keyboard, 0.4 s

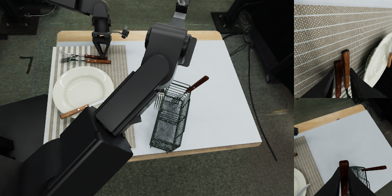R 120 381 325, 30 78 56, 94 -13 -33, 13. L -104 623 482, 4 78 -62, 2 -62 -78, 26. Camera 650, 11 90 42, 99 -13 0

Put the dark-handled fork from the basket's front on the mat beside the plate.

R> a2 f3 w3 x13 L> d1 r1 s1 z2
